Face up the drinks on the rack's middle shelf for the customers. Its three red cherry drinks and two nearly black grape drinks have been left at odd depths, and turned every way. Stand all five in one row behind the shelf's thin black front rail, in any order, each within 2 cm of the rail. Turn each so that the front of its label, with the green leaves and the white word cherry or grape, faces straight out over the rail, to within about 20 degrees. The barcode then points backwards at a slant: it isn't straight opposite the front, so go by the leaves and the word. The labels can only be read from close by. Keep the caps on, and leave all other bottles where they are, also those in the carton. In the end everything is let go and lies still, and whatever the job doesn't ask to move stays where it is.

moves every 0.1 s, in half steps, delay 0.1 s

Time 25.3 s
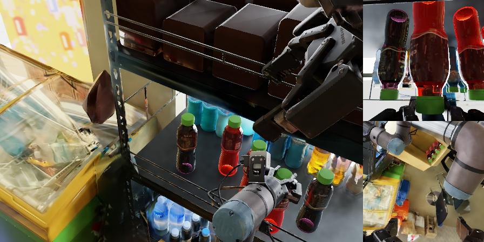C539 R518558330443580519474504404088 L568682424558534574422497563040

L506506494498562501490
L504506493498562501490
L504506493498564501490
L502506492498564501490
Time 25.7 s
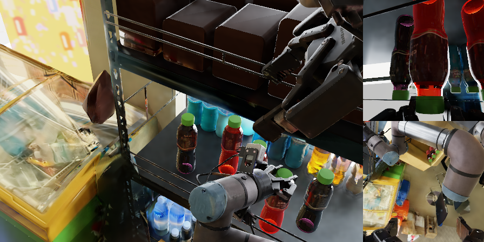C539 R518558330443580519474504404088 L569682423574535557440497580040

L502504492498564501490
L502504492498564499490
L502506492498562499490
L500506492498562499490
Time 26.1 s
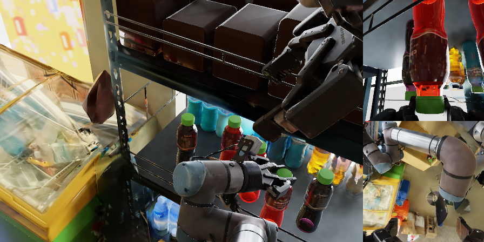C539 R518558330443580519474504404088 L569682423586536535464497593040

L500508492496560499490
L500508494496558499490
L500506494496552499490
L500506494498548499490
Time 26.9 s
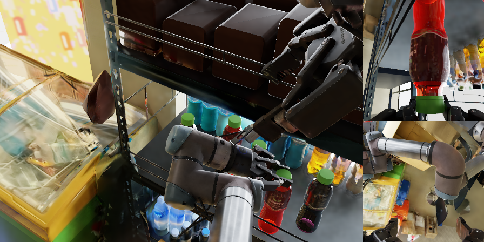C539 R518558330443580519474504404088 L569683421593537494507498600040

L499506496496534499490
L499506496496532499490
L499506496496528499490
L499506496498524499490
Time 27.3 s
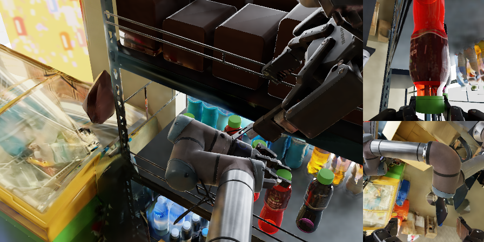C539 R518558330443580519474504404088 L569683421590537479523499597040

L499508496498516499490
L499512496498510499490
L499514498
L501516498
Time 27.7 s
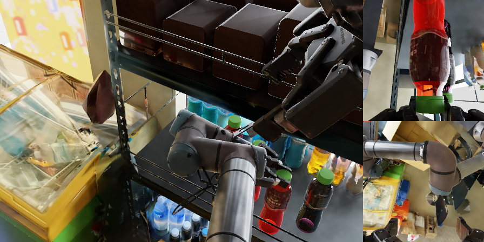C539 R518558330443580519474504404088 L569684420589537473529499596040

L500514500
L500514500
L500510500498500501519
L500510500498500501519
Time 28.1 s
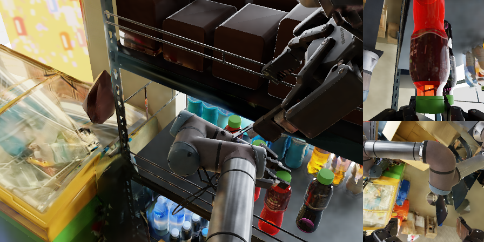C539 R518558330443580519474504404088 L569685420589537473530499595040

L500508500498500501519
L500508500498500501519
L500508500500500500509
L500508500
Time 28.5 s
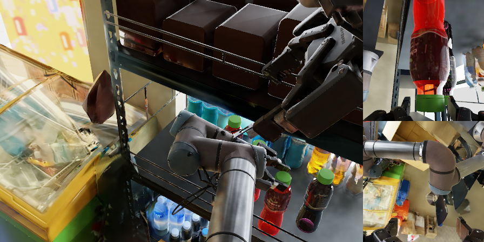C539 R518558330443580519474504404088 L569685420589537472530499595059

L500504500
L501504498
hold
hold
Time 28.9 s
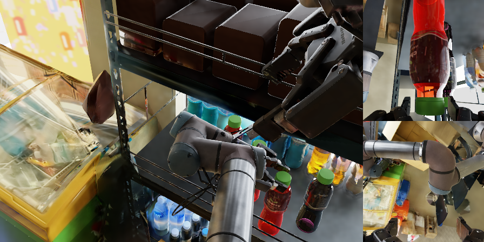C539 R518558330443580519474504404088 L569686420589537472530499595059

hold
L500496500
L502494501
L502492501
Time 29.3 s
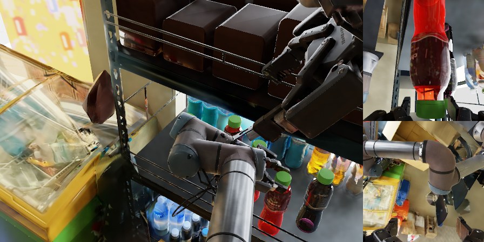C539 R518558330443580519474504404088 L569686420589537472530499595059

L499484502500498500500
L499476502500496500500
L494464505500490500500
L490458505500484500500
L486460506500478500500
L483462507500474500500
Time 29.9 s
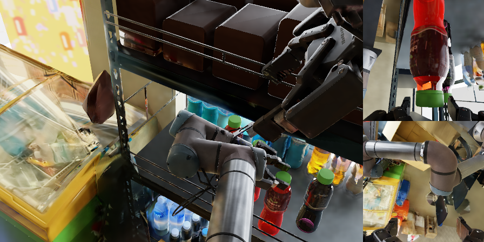C539 R518558330443580519474504404088 L569682421590537477526499597059

L488472505500478500500
L491482503500486500500
L494490500500492500500
L496496501
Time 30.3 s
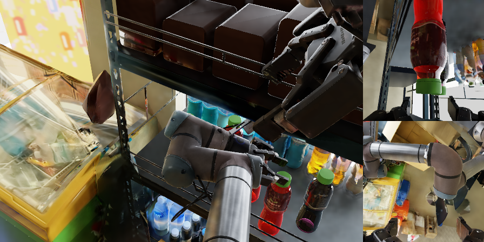C539 R518558330443580519474504404088 L567679421592537484518499598059

hold
hold
hold
hold
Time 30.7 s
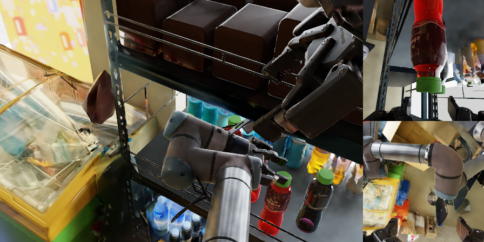C539 R518558330443580519474504404088 L567678421592537485517499599059

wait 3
L517500505
L558500516500508500500
L612502524500516500500
L659510526498522499500
L680512521498526499500
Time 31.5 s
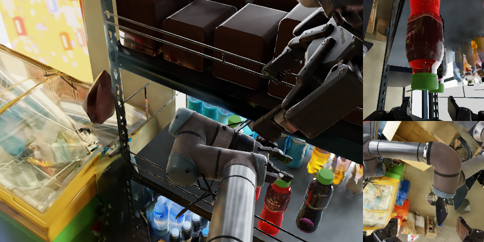C539 R518558330443580519474504404088 L573678423591537482519499598059

L662512512498522499500
L618510505498516499500
L573510499500510500500
L540508500
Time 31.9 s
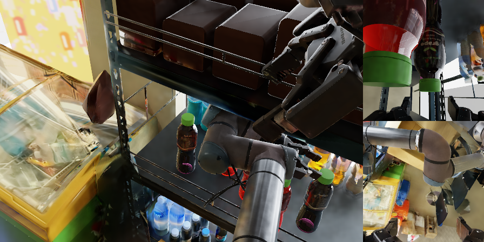C539 R518558330443580519474504404088 L591678425589537474528499596059

L521508500
L510508501
L506508500
L504506499
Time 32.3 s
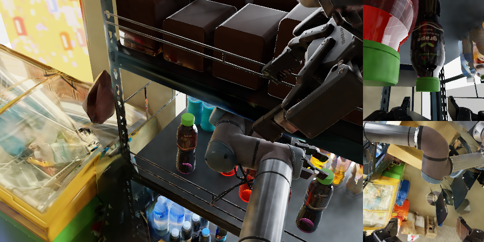C539 R518558330443580519474504404088 L595679425589537473530499595059

L502504501
hold
hold
hold
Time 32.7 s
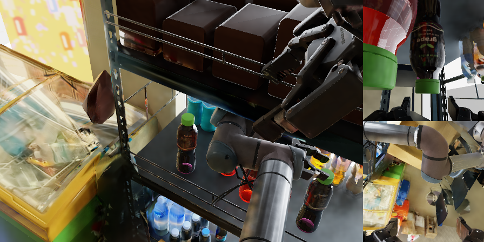C539 R518558330443580519474504404088 L595680425589537472530499595059

hold
L502504499
L506510495
L510518495
L515524492
L517526493
L514526494
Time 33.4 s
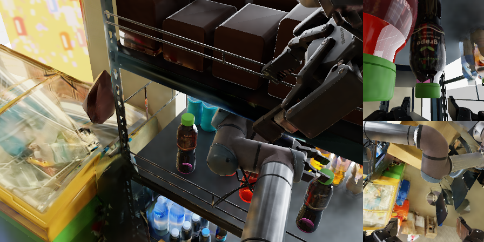C539 R518558330443580519474504404088 L596682424589537473530499595059

L512522495
L509524497
L507524496
L505520497
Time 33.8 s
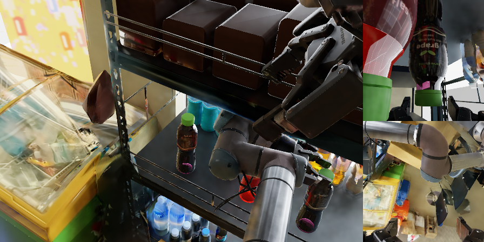C539 R518558330443580519474504404088 L597684424589537473530499595059

L503516497
L502512499
L502508499500500500468
L501506498500500500468
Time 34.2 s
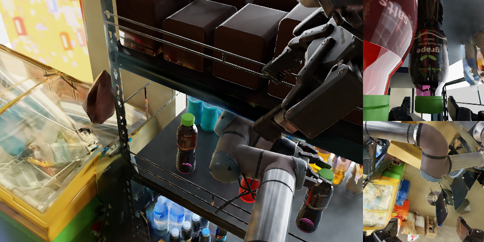C539 R518558330443580519474504404088 L598686424589537473530499595059

L501504498500500500468
hold
L500502500500500500485
L500502500499500502487
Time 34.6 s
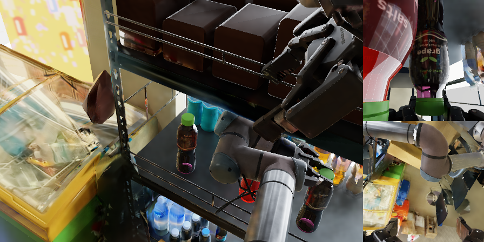C539 R518558330443580519474504404088 L598686424589536473530499595041

L500490500499500502487
L500478500499500502487
L500466500
L501454498
L502454499
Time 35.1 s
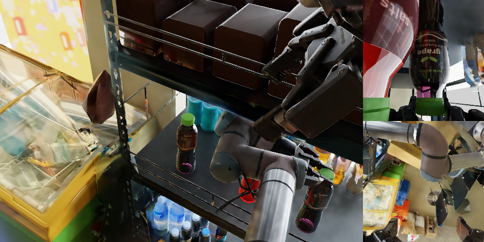C539 R518558330443580519474504404088 L598686424589537472530500595041

L502460499
L500468500
L500478500
L500482500
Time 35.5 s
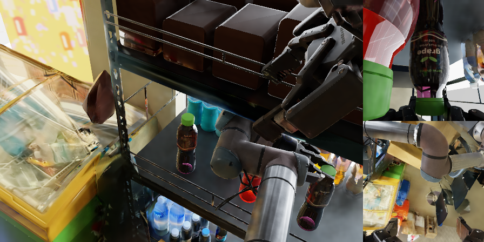C539 R518558330443580519474504404088 L598683424589537472530500595041

L500484500
L500488500
L500494500
hold
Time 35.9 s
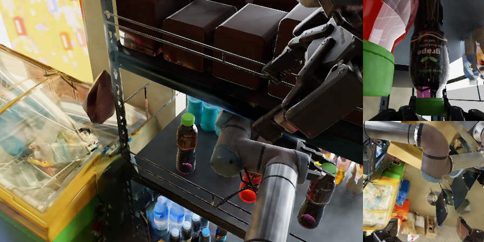C539 R518558330443580519474504404088 L598681424589537473530499595041

hold
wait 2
L501504498498498499490
L499504498500494500490
L498504493498486499490
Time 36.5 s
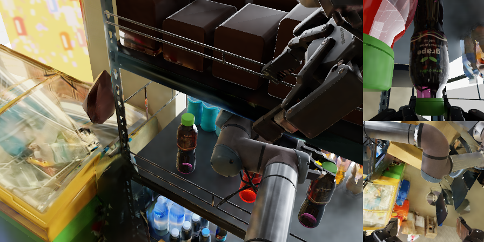C539 R518558330443580519474504404088 L598680424589537473530499595041

L497502491500480500490
L497500489500474500490
L496500486500470500490
L496500484501466498490
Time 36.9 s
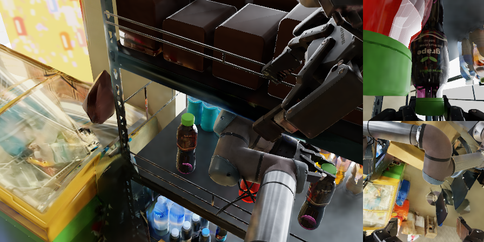C539 R518558330443580519474504404088 L598681423591537479523499597041

L495500484501462498490
L493500481502458499490
L494498479502452499490
L492498477502448499490
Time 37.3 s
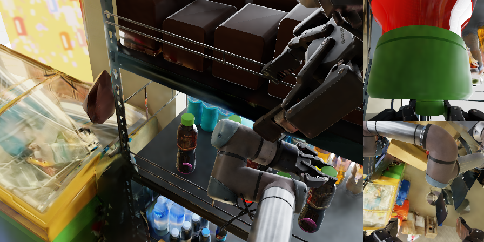C539 R518558330443580519474504404088 L597681421593537493508499600041

L491498476502444499490
L491498476501440498490
L489496476501438498490
L487500475501436498490
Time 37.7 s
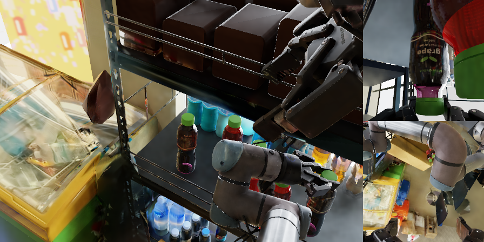C539 R518558330443580519474504404088 L596681418591537518482498598041

L487502475501436498490
L485506474502436499490
L485510474502436499490
L483512474502436499490
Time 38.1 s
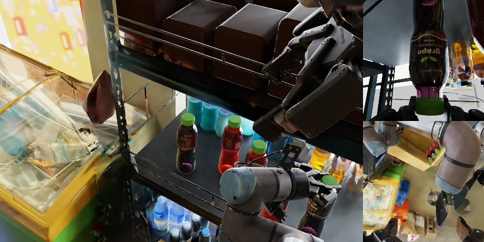C539 R518558330443580519474504404088 L595682415584536541457498590041

L483514474502436499490
L483516474502438499490
L483516474502438499490
L484514476502444499490
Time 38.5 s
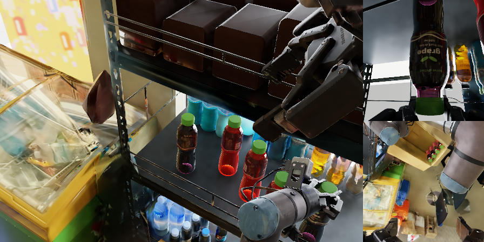C539 R518558330443580519474504404088 L594684412572536559437497578041

L486512479502452499490
L488510484502466499490
L492512491501478498490
L495510494500488500490
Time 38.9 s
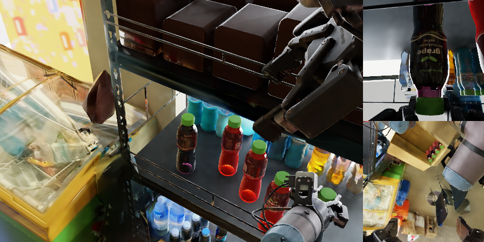C539 R518558330443580519474504404088 L592685409559535573423497563041

L496510499500494500490
L498508499
L499508502
L499508502500500500518
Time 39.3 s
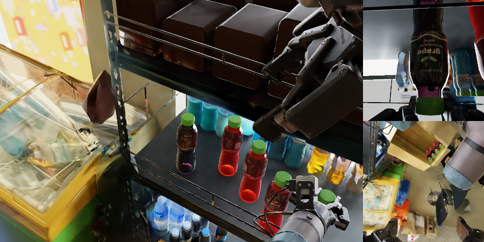C539 R518558330443580519474504404088 L592686409556534575421497561041

L499508502500500500518
L499508502500500500518
L499508502499500502518
L500498500499504502508
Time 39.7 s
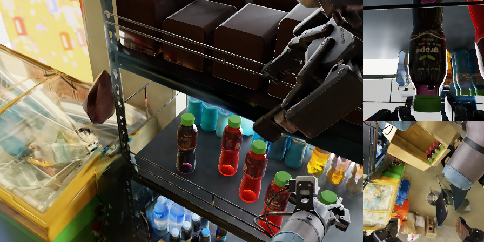C539 R518558330443580519474504404088 L592686409557534575421497561059

L501488498499508502500
L498474493499522502500
L497458489499534502500
L496450484500544500500
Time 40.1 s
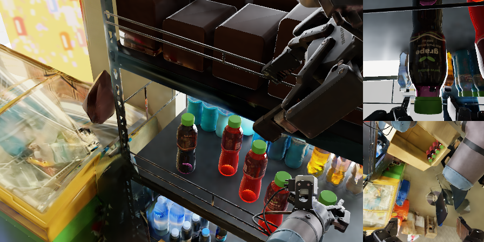C539 R518558330443580519474504404088 L592686408559535573423497564059

L495452482500550500500
L496462484500540500500
L497472489500528500500
L498482493500516500500
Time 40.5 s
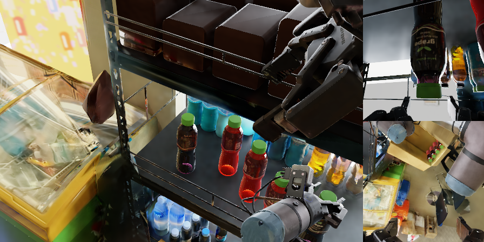C539 R518558330443580519474504404088 L591681407571535561436497577059

L499486498500508500500
L499490498
L498492499
L500492500
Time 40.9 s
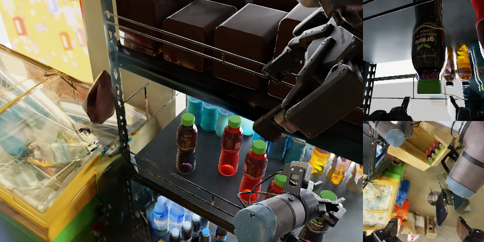C539 R518558330443580519474504404088 L591680406574535557440497580059

L500494500
hold
hold
hold
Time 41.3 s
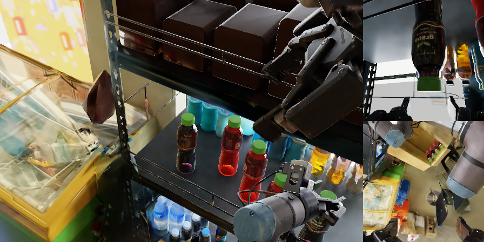C539 R518558330443580519474504404088 L591679406574535557440497580059

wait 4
L496502511
L487500544500496500500
L469498593500490500500
L444500648500482500500
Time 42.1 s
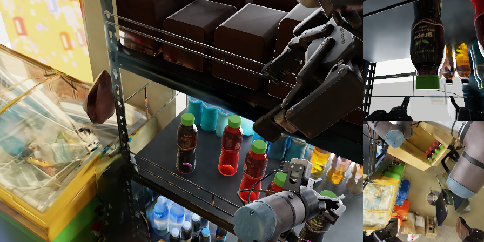C539 R518558330443580519474504404088 L590678409574535558439497579059

L416498700500476500500
L383496738500470500500
L399498695500474500500
L374500706500472500500
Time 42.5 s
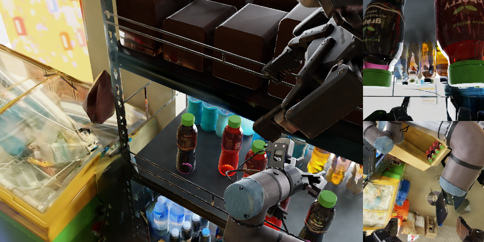C539 R518558330443580519474504404088 L580677432568534565432497573059

L352500712500470500500
L378502668500476500500
L354502675500474500500
L342504669500474500500
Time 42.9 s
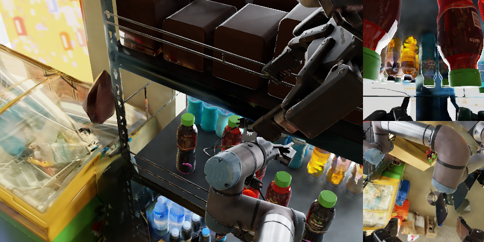C539 R518558330443580519474504404088 L565677455560534572424497565059

L331504664498474499500
L339506645498476499500
L368506610498480499500
L409506571500486500500
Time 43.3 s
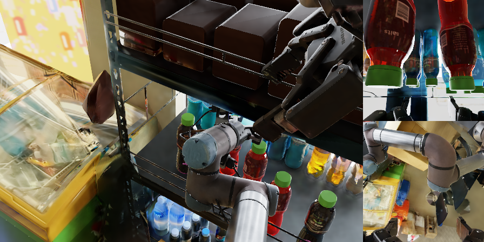C539 R518558330443580519474504404088 L547676474552534578418497557059

L443508541500492500500
L470508522
L484508510
L492508506
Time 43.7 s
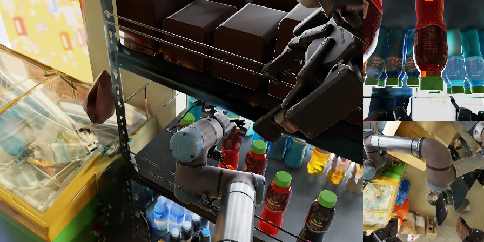C539 R518558330443580519474504404088 L540676478550534580416497554059

L495506503
L498506501
L498504501
hold
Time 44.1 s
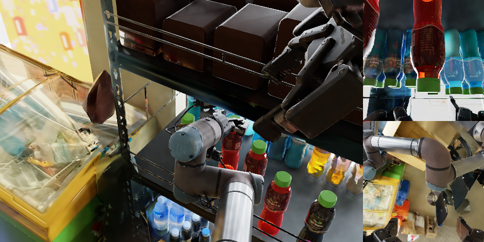C539 R518558330443580519474504404088 L540677479550534580416497554059

hold
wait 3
L506504502500510500500
L508510507500520500500
L512518510500530500500
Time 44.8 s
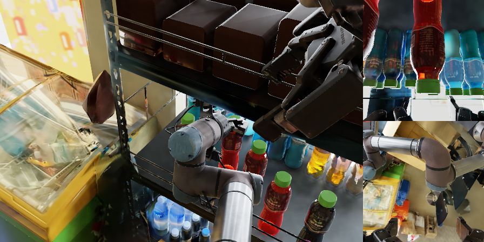C539 R518558330443580519474504404088 L540677479551534579417497555059

L513524512498538501500
L513526512498544501500
L511528512498544501500
L508522509500538500500
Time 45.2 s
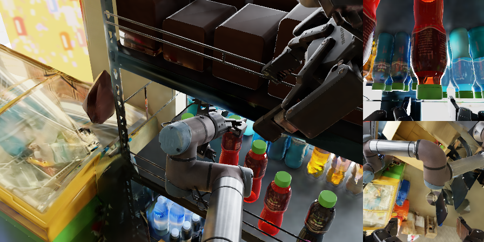C539 R518558330443580519474504404088 L541680480561535571425497566059

L506522506500532500500
L505522504500528500500
L504518501500520500500
L502514501500514500500
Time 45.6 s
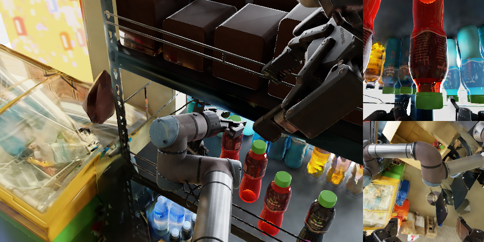C539 R518558330443580519474504404088 L543683481572535560437497577059

L500510500500508500500
L500508500500504500469
L500504500500502500469
L500504500500500500469
